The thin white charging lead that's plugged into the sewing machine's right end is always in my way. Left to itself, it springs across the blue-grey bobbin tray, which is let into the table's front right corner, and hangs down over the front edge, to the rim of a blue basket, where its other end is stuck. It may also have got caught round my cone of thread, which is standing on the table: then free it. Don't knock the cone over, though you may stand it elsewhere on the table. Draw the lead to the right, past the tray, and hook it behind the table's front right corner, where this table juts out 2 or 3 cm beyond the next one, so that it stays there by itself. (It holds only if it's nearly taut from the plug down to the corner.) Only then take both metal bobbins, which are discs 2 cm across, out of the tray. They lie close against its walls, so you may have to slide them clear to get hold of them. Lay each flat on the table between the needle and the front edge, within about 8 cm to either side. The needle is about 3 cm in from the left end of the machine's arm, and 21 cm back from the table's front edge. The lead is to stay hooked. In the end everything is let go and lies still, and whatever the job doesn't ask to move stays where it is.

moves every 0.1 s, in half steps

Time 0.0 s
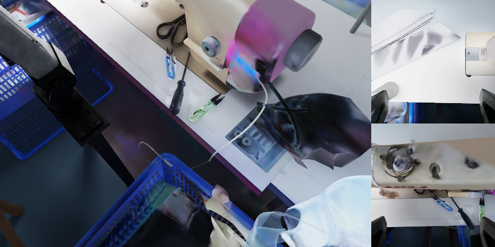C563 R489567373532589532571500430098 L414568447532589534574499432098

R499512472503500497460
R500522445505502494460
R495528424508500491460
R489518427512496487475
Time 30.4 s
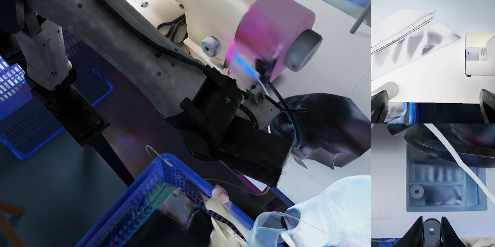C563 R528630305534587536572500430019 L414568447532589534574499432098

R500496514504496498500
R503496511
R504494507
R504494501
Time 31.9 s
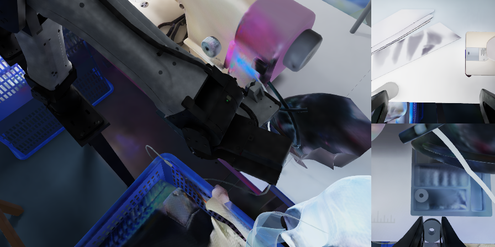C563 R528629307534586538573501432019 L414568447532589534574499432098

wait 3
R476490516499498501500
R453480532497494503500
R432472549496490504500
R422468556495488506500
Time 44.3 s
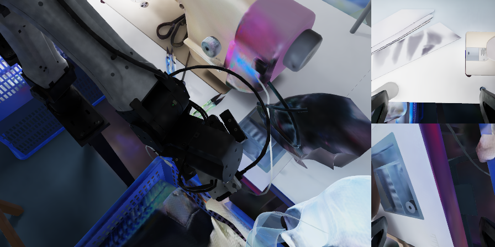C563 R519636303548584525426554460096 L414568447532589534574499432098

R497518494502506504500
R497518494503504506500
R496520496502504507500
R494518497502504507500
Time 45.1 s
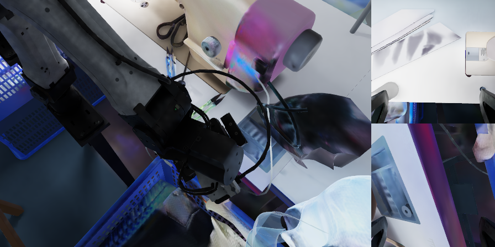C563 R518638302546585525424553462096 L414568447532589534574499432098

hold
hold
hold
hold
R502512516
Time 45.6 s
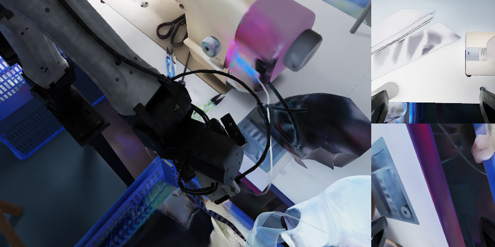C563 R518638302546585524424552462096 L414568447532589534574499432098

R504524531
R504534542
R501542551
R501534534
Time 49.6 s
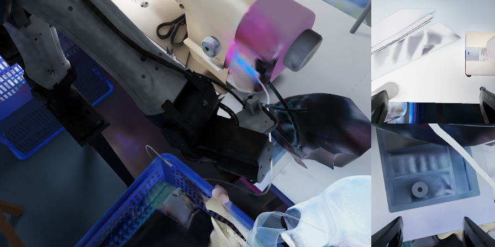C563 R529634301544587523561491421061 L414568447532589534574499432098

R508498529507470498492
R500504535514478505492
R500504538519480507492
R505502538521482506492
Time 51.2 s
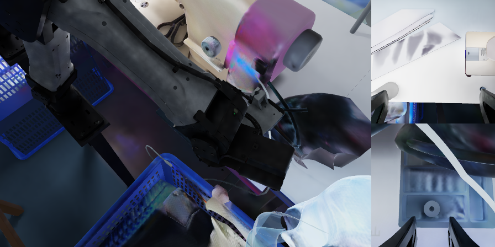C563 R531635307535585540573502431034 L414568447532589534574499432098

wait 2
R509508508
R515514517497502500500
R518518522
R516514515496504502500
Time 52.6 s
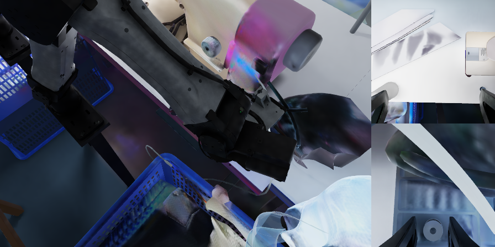C563 R534640311535584540574501433034 L414568447532589534574499432098

R496516493496506504500
R494514495496504504500
R494514495496504504500
R494512495496504502500
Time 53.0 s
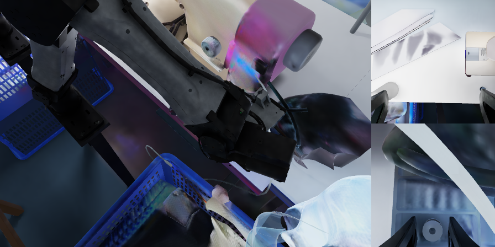C563 R534641311535585540573501432034 L414568447532589534574499432098

R496510496496504502500
R497508497
hold
hold
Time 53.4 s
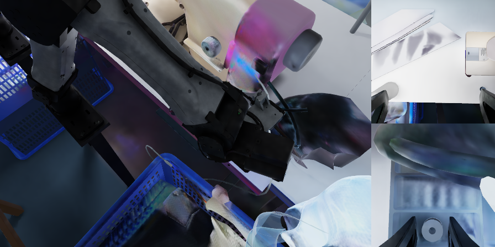C563 R534642310535586538572501431034 L414568447532589534574499432098

hold
R499498499500500500495
R497498500500500500495
R497498500500500500492
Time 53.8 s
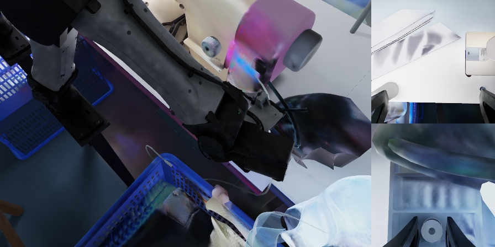C563 R534642310535586538572501431029 L414568447532589534574499432098

R497500500500500500492
R499498499500500500492
R497498497499500501492
R498498496499500501492
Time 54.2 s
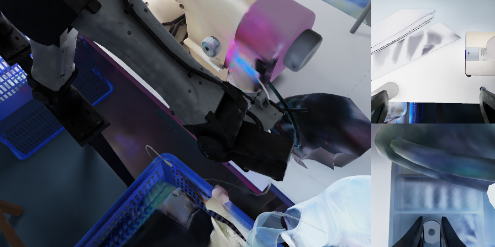C563 R534642311535585538572501431019 L414568447532589534574499432098

R497498497499500501492
R497498497499500501495
R499498499499500501495
R497474497499500501506
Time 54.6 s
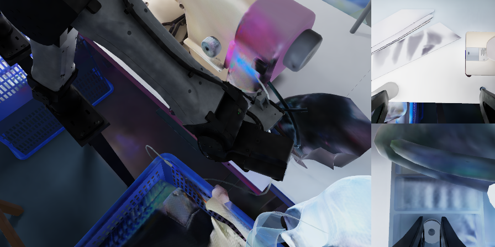C563 R534642311535585538572501431019 L414568447532589534574499432098

R497450497
R466424495
R442404495
R449420496
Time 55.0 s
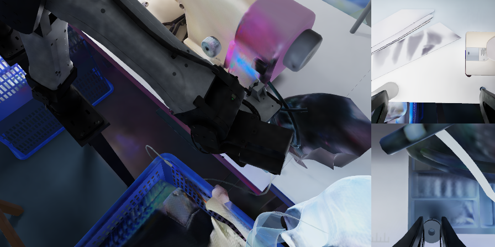C563 R529633310534587536572501430019 L414568447532589534574499432098

R465454497
R486490506506496500500
R493502510506496500500
R497500511504496498500
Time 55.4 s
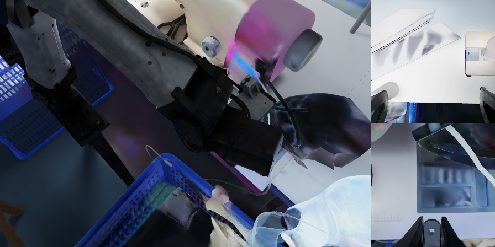C563 R526629308534587536571501430019 L414568447532589534574499432098

R500500511504496498500
R502498507506498497500
R504496507
R504496507
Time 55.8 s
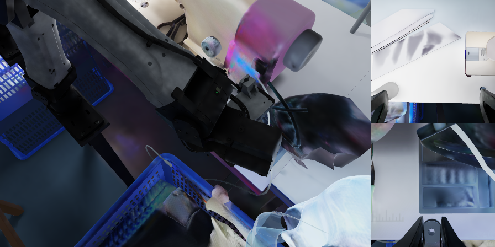C563 R525629309534586537572501430019 L414568447532589534574499432098

R503498506
hold
hold
hold
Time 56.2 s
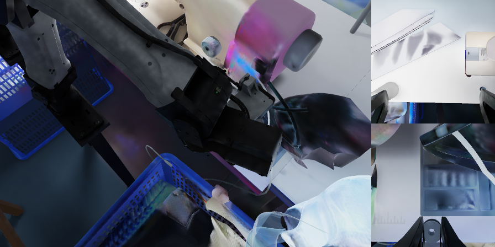C563 R526629309535586538572502431019 L414568447532589534574499432098

hold
hold
R478492515496496502500
R454480531494492503500
R438466543492488503500
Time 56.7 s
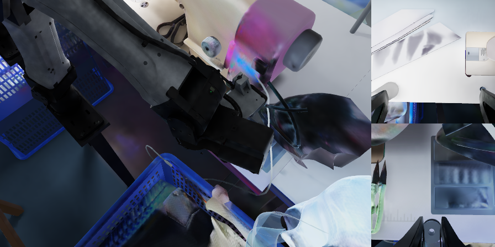C563 R521629313532586540573504432019 L414568447532589534574499432098

R454458534490488499500
R451460534489488500500
R440470537489488506500
R424472546488486510500
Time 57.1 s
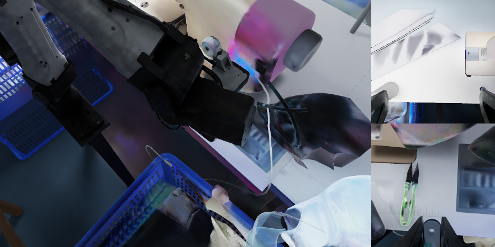C563 R514624320530587540578502437019 L414568447532589534574499432098

R440474534487490507500
R442476536489488506500
R437484540490488507500
R426486552490484507500
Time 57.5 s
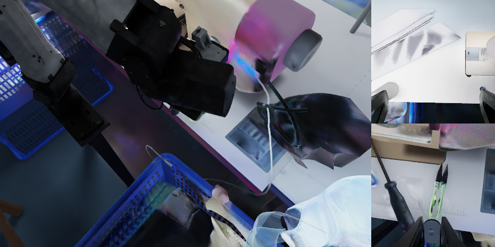C563 R505620327526588540582502443019 L414568447532589534574499432098

R442486538490488505500
R446488540490486505500
R445494544490486505500
R434498558490482505500
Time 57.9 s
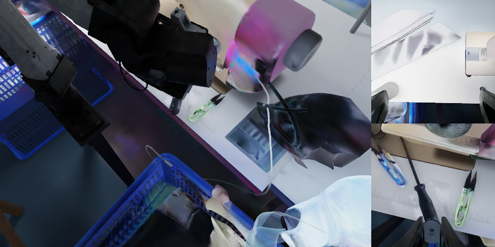C563 R497619336522589541587501451019 L414568447532589534574499432098

R446496543492488503500
R450496541492490503500
R449500542492492506500
R439502556492488506500
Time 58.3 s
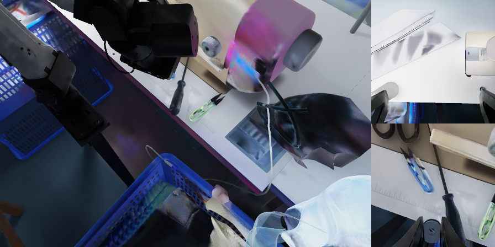C563 R488618346517589541592501461019 L414568447532589534574499432098

R453498538493494504500
R454500537493494504500
R452506542493492504500
R442510555493488504500
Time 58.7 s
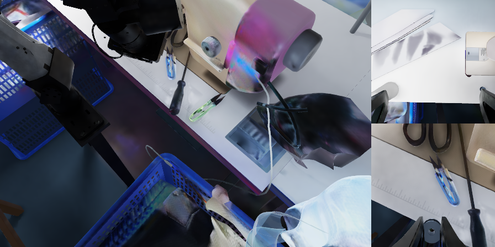C563 R480619355511590542596502471019 L414568447532589534574499432098

R459506538493494502500
R466506536496494499500
R464510543499492499500
R456514555500486497500
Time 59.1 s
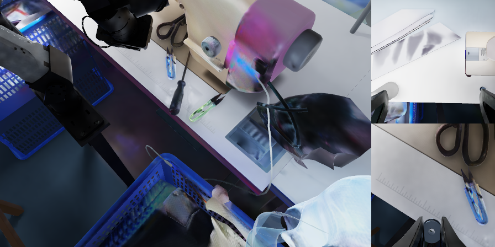C563 R471621364504590543598504481019 L414568447532589534574499432098

R471508542500492494500
R479506543501494493500
R479508549503492491500
R468512563504486493500
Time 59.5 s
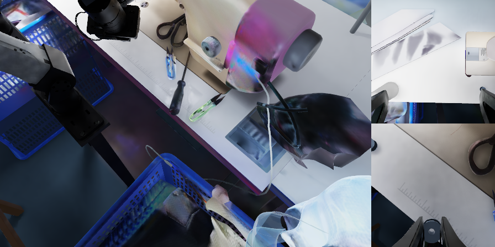C563 R462623372498589545600505494019 L414568447532589534574499432098

R482508546504492493500
R486506550505494491500
R483508556505492491500
R471512569507486490500
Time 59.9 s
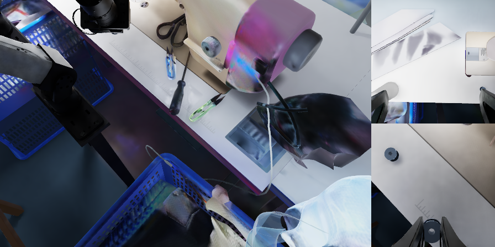C563 R455626381492588546600505506019 L414568447532589534574499432098

R485510554505492491500
R487512557508494491500
R486512564508490491500
R472518576511484491500
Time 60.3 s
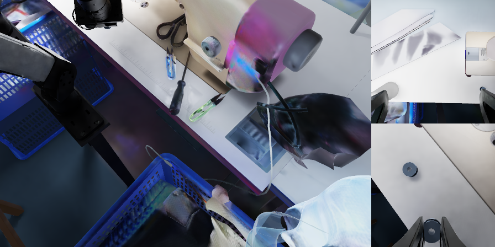C563 R448629389486588546598506518019 L414568447532589534574499432098

R488510560510490490500
R501524548510500490500
R510542539510508490500
R512544528507508490500
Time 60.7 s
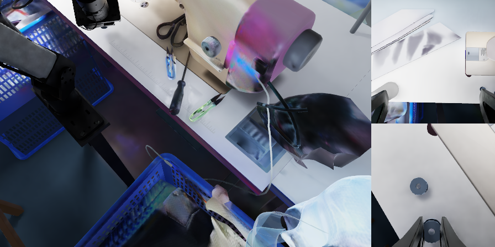C563 R444636393483587546597506523019 L414568447532589534574499432098

R516528524507508490500
R525506529511510488500
R522508521508508491500
R517508514505508491500
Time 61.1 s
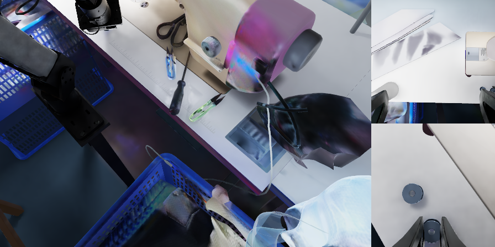C563 R444638396486586549597503523019 L414568447532589534574499432098

R514508508501506493500
R513508501498506496515
R511508500497506494515
R510506498497506494510
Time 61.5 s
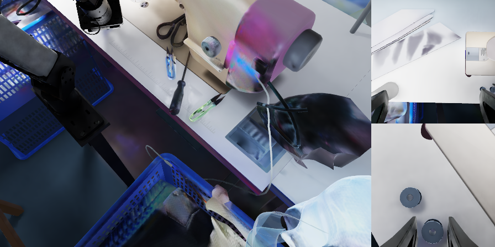C563 R445638397486585550597503523033 L414568447532589534574499432098

R513506498497508494500
R513506498497508494500
R511506497497506494500
R508484497497504494500
